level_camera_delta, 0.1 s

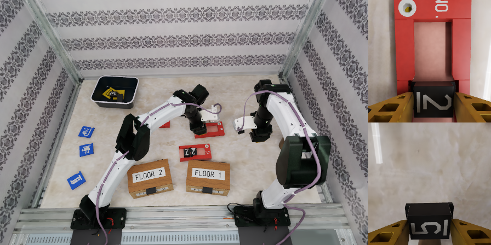R 261 758 448, 0 100 -1, -12 1 99, 34. L 59 861 549, 37 93 3, 10 -1 -99, 34. Camera 893, -2 83 56, 100 3 0

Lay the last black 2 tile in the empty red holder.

R500500500500500500493 L496503503500499500494
